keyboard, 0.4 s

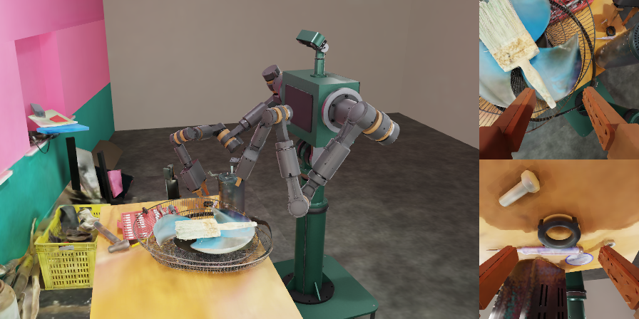R -151 866 1914, 44 90 -8, 18 0 98, 62. L 1 642 1555, -33 89 31, 29 -21 93, 36. Camera 911, 0 34 94, 100 0 0

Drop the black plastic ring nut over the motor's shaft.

R> d3 f7 L> x1
